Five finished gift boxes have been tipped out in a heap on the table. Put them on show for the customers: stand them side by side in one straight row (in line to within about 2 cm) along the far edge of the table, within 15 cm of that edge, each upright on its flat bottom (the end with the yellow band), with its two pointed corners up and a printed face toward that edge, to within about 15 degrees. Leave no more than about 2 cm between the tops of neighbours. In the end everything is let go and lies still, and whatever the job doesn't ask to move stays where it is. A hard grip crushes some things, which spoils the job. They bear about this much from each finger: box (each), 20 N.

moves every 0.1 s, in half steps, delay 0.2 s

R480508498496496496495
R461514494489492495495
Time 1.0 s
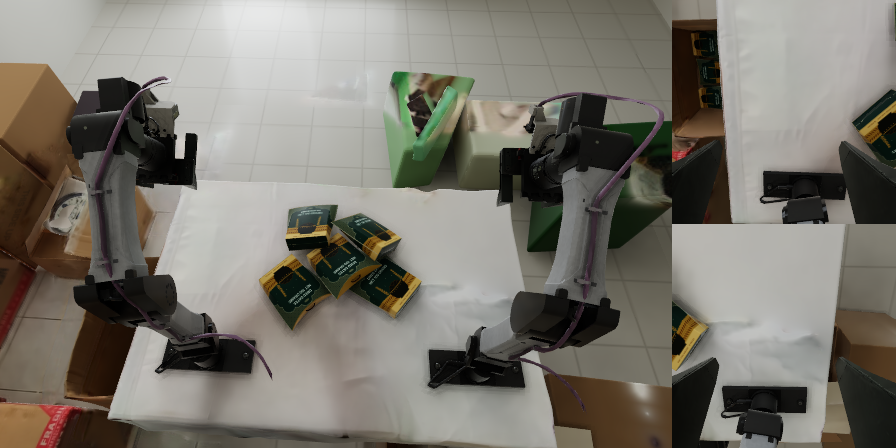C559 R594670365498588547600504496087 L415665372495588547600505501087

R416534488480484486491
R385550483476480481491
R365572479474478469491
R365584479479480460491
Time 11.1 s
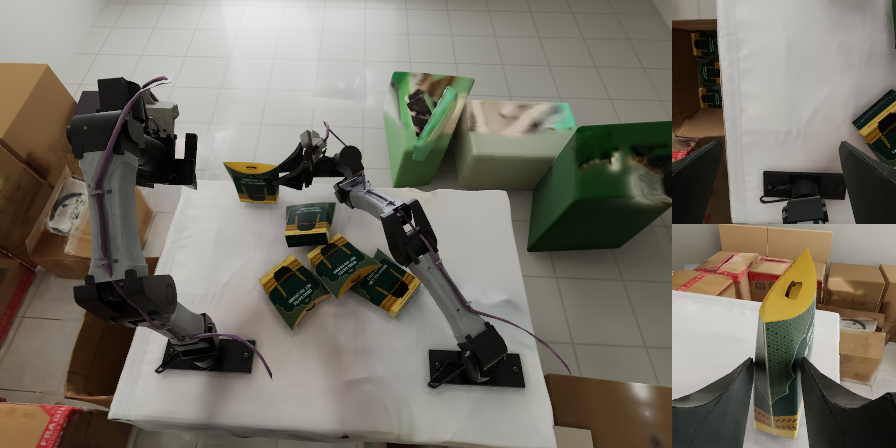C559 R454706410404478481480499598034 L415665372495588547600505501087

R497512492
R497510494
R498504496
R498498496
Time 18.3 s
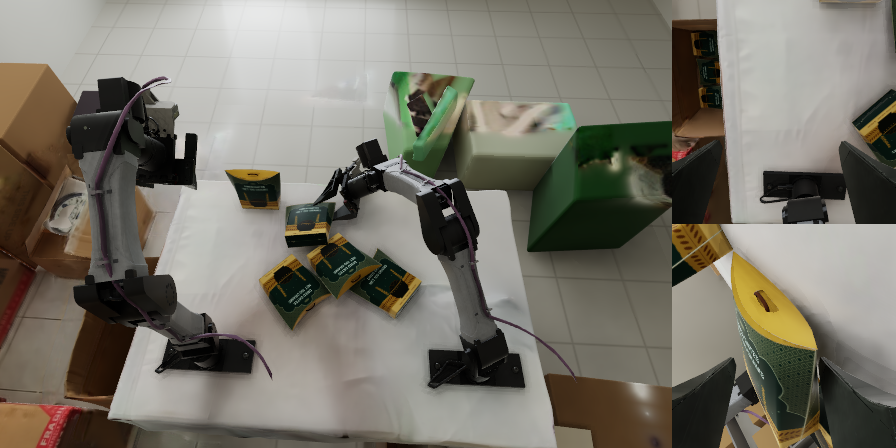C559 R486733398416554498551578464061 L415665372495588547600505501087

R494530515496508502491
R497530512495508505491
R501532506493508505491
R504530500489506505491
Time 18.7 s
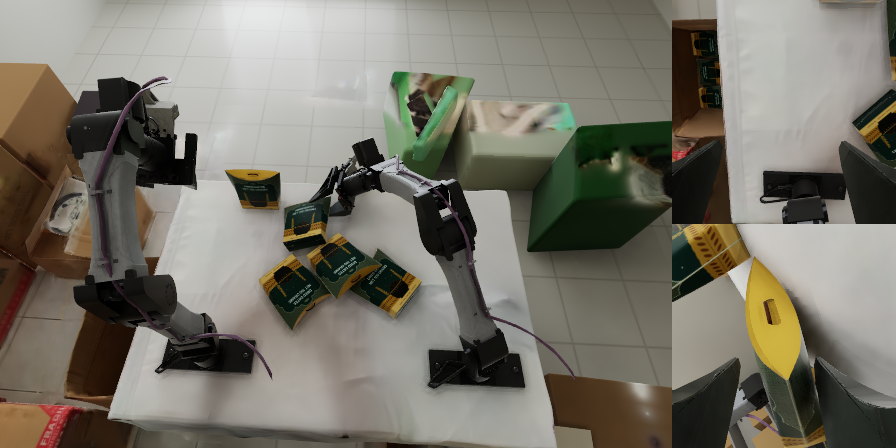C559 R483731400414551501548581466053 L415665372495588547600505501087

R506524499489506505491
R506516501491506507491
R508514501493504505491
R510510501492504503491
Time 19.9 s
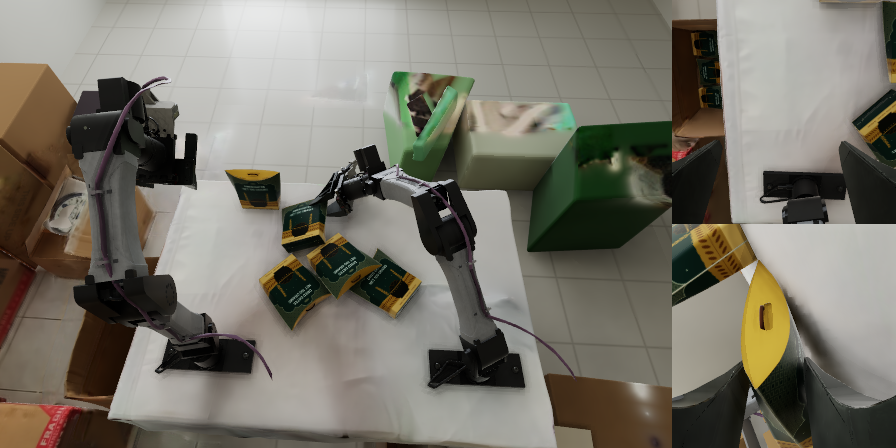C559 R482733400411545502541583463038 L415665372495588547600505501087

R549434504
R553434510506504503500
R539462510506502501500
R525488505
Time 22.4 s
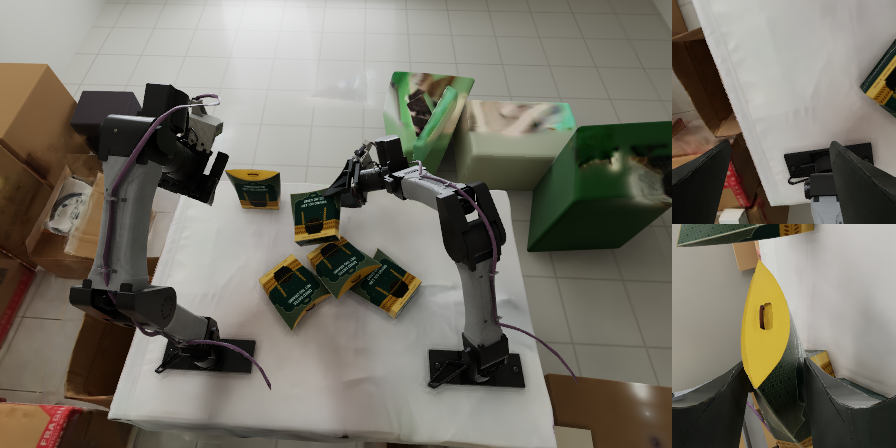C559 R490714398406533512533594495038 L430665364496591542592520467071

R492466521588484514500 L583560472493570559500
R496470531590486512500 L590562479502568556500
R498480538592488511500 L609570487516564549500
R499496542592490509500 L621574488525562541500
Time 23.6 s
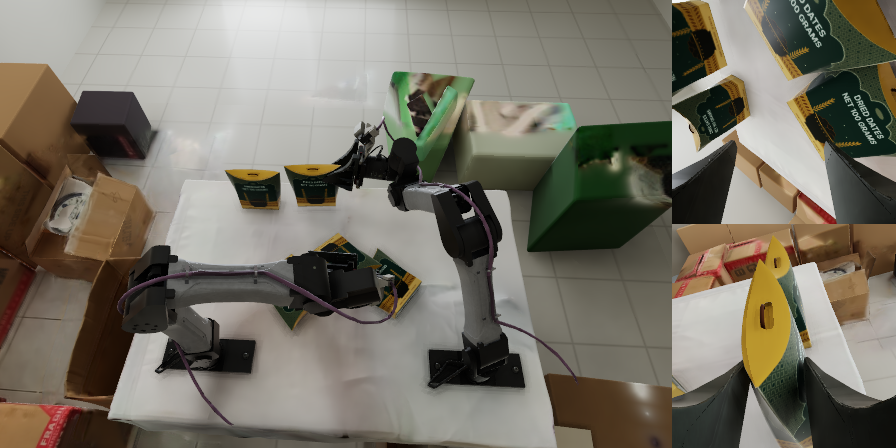C559 R489700408401491510507526596038 L494705337513572568496569428065

R495530507 L506570465543504473500
R495528507 L488554497540492467500
R495528507 L475528525533482472500
R495528507 L472512533528480479500
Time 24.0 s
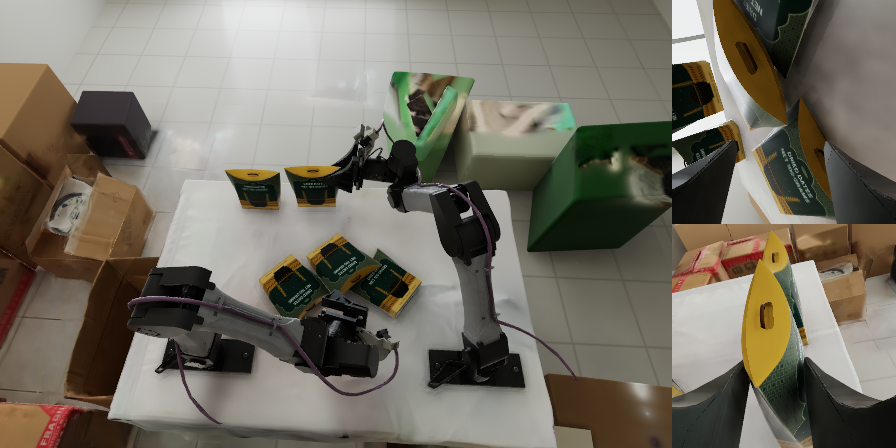C559 R489702408401491509507525597038 L502721324533555577497582443065

R497524506 L479500525519484488500
R496512504 L484496518513488494500
R498502504 L489496511510492497500
R498498504 L491498509508494497500
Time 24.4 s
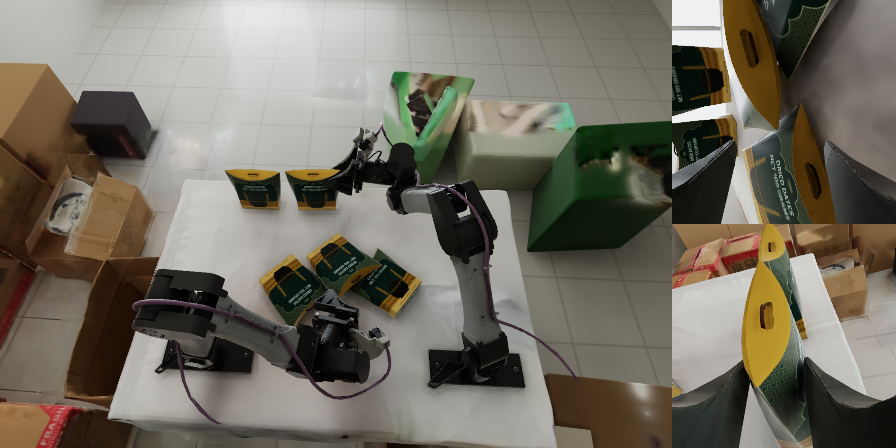C559 R489705408401492510507526596038 L499724327534543584510587452065

R500498504 L491498507506494497500
L491500507506496499500
L493500505
L495500505
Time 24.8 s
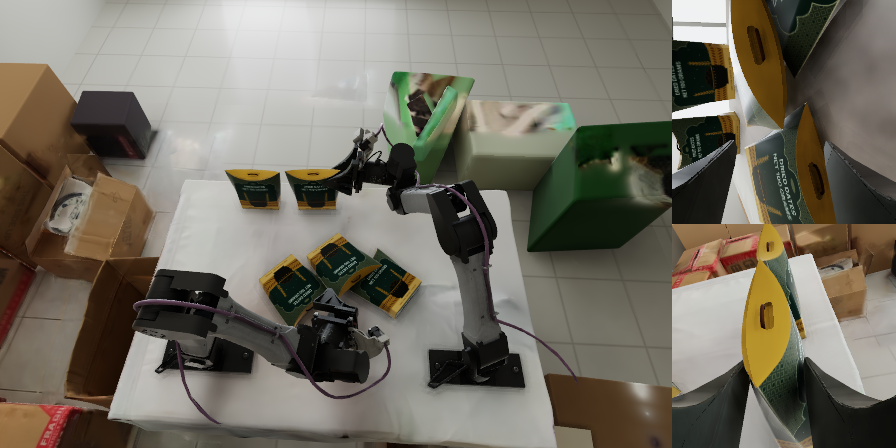C559 R489705408401492510508526596038 L499724327533540585512588454065

hold
hold
hold
hold
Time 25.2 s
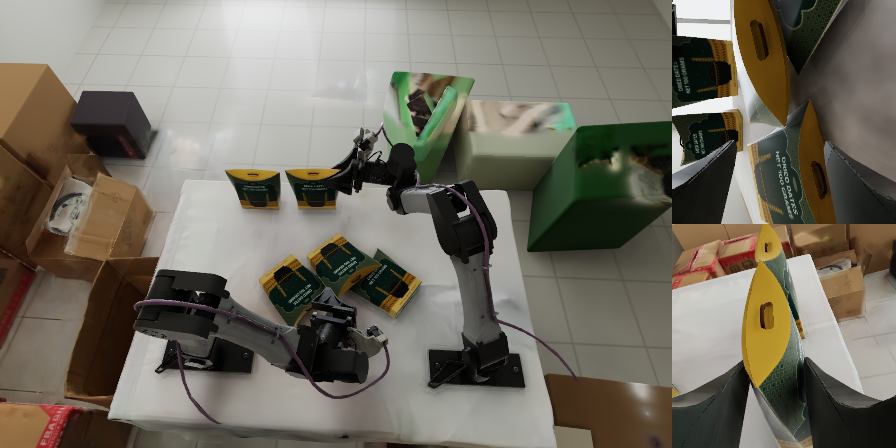C559 R489705409401492511508526596038 L498724328532539586512589456065

R498502500 L507506511498500498500
R494502501500500504500 L512512521496500496500
R492506501501500506500 L512518537
R488512499497500506500 L513522543495504507500
R488516497493500505500 L513522545495508513500
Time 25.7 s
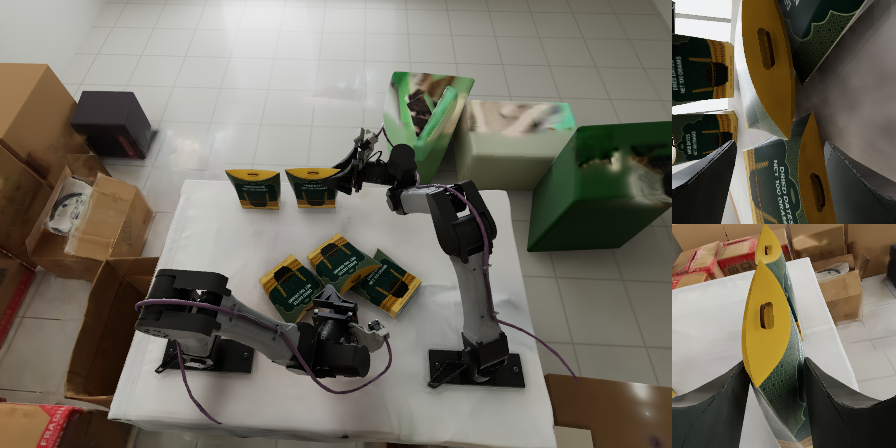C559 R489705409401490511508523597038 L500724331532537587519587456065

R490516497493498505500 L515518543498510514500
R489512495492498503500 L514516535498512514495
R489510495492498503500 L513514529498512514495
R489502495494498503528 L510508515498510514491
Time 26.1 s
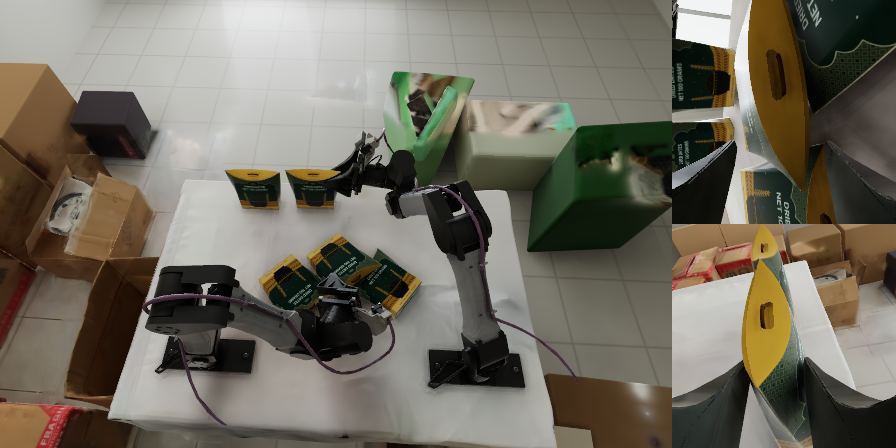C559 R489708410401487512508523597038 L502726339531537587522587455064

R489502493494498501528 L507504505499510512491
R491500495494498501517 L508498499499508508491
R493498495 L506494499501508506491
R505500493 L506492499500506504491
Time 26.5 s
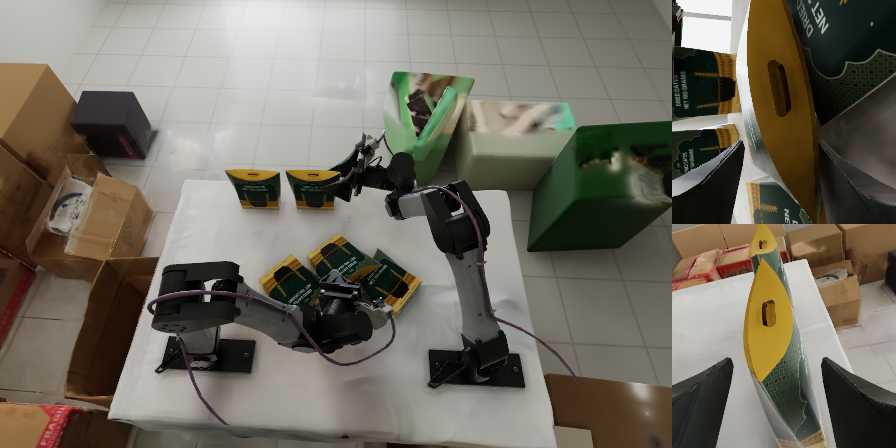C559 R489709410402487512509524597065 L502727342531538587518588456052

R517502494 L504488502500506502491
R540506493 L504486502502504500491
R559512489494496499500 L502484502502504500491
R585512486494500499500 L504482502502504500491
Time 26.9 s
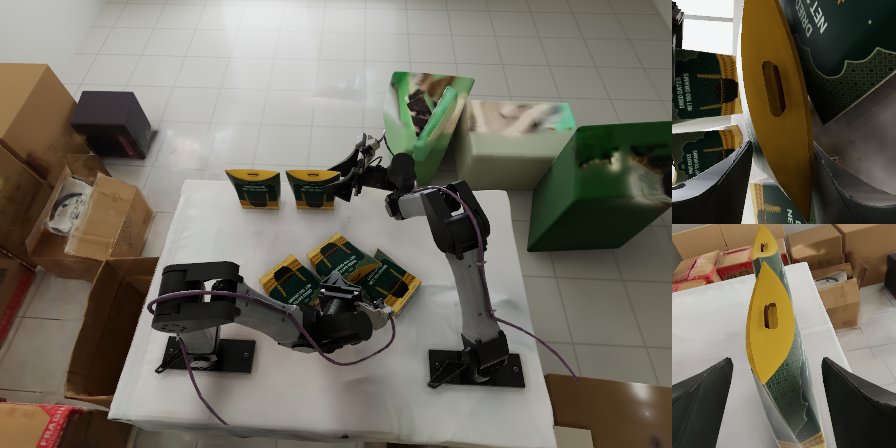C559 R489708409402486512508523597066 L502727343531538587516589456039

R598508479494502499500 L504482500500504500491
R602500460492508499500 L504484500500502498495
R603480448496514498500 L504482500500502498495
R579462451502514500500 L504480500500502498495
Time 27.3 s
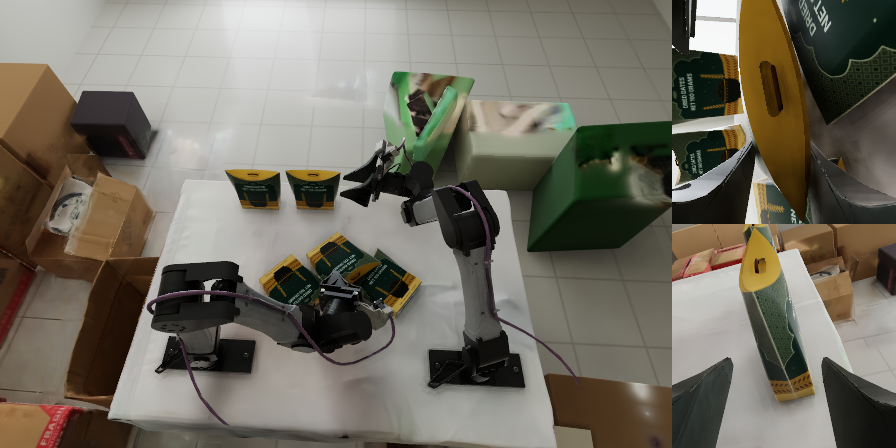C559 R501713409402486515511525596066 L502726343531537588515589457036

R558456461506512501500 L504478502500502498506
R529464474506506501500 L506474501
R513472486 L506470501
R505472495 L510450501
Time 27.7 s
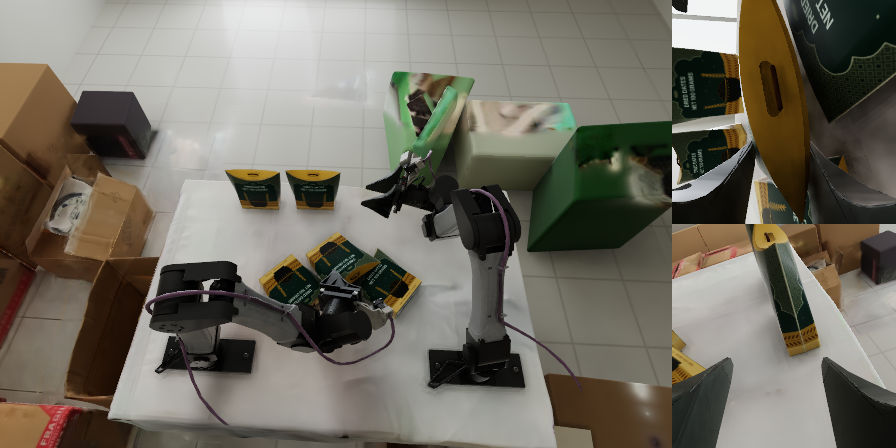C559 R516714402404488525520528594066 L501726343531537588515589457036

R506470497506500501500 L512430501501504494500
R506470497506500501500 L520416500501504490500
R504470498 L522410501501502490500
R504474498 L520434500501502492500
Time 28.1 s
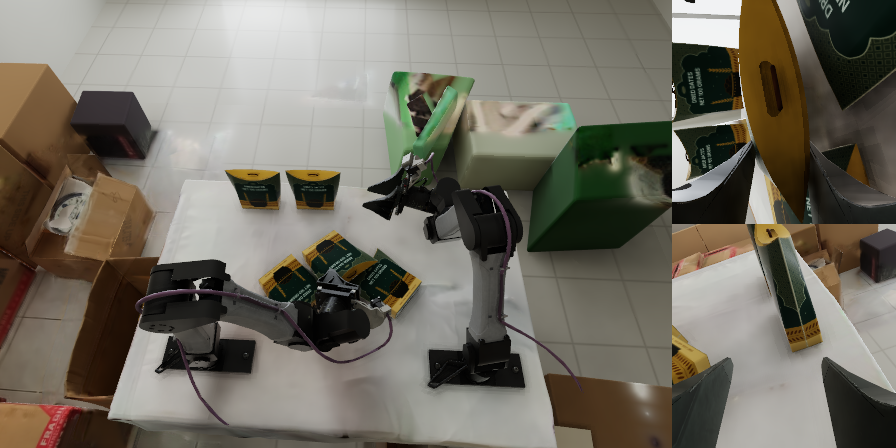C559 R517714401404488525521529594066 L500723343529538588512589457036

R502484498 L518454500501502490500
R502496498 L514470500501502494500
L514472500501502494500
L514472500501502494500
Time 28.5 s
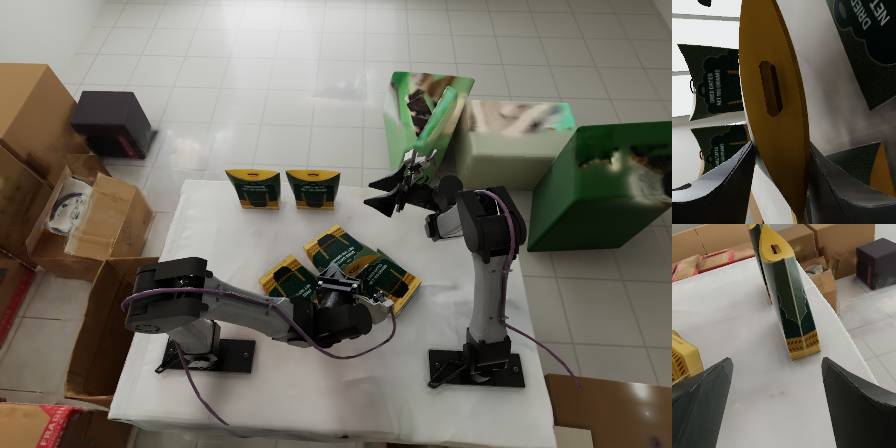C559 R517710401404486525521525594066 L501716343530537588514589457036

L514472500499502494500
L512474501
L508482499
L504494500
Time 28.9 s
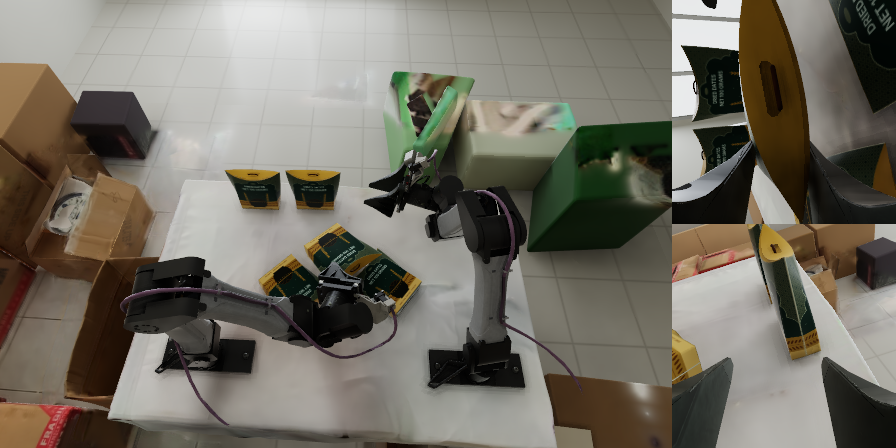C559 R518710401404486525521526594066 L502714343531537588515589457036

hold
hold
hold
hold
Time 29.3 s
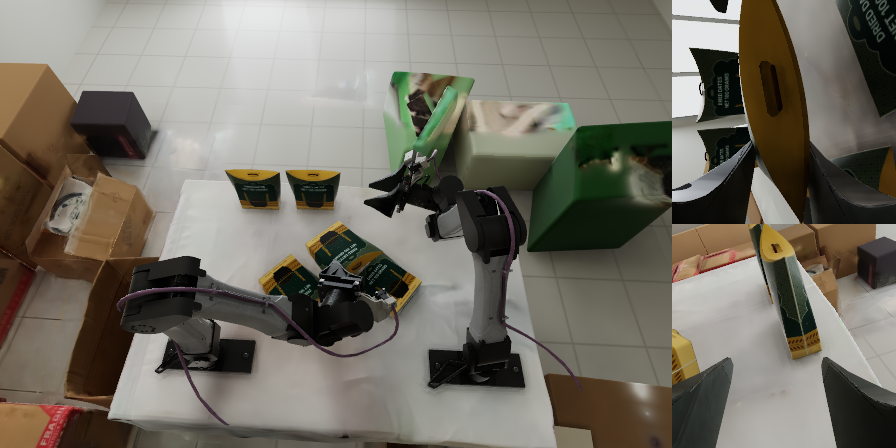C559 R518710401404486525521526594066 L502712343532536588516589458036

L499486512498494496500
L495472525495486493500
L478434553492468479500
L462406573488452465500
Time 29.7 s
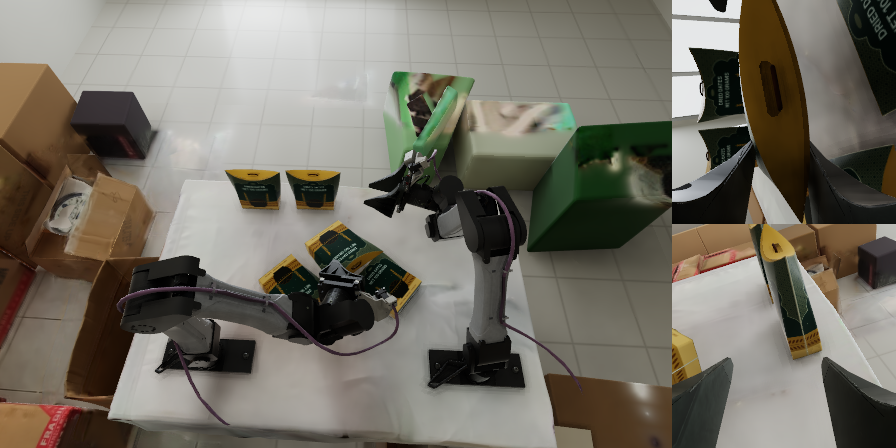C559 R518710401404486525521526594066 L502711344530537588515589457036

R483492494 L433390586488436449500
R466482488500504500500 L414390589489428441500
R428460468500508500500 L387412582493422438500
R392440450506512501500 L374428575499420436500
